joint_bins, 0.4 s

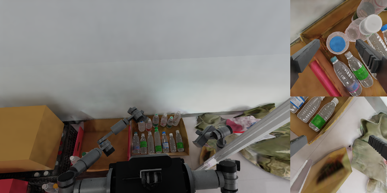R joints 123 -61 -86 -123 41 135 -23, 317 -395 299, 31 1 -95, 64 -74 20, 92. L joints -134 -112 143 -55 -18 82 -21, 532 16 225, 24 -17 -95, -58 -82 0, 54. Camera -85 27 1486, 56 -4 -83, -7 -100 0

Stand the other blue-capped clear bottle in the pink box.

128 128 128 128 128 128 128 255 136 130 130 135 131 112 132 135
